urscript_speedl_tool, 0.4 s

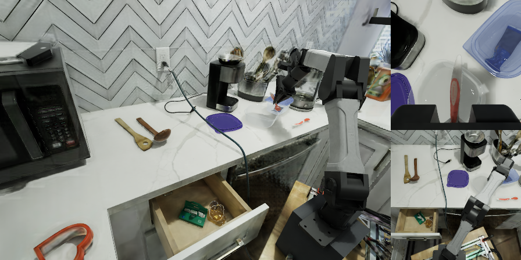R 407 356 844, -22 84 50, 97 23 4, 9. Camera 474, 3 53 85, 100 -5 0

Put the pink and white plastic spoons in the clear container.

speedl(in_tool([-0.015, -0.026, 0.032, 0.21, -0.02, -0.40]), a=5)
rq_move(255)
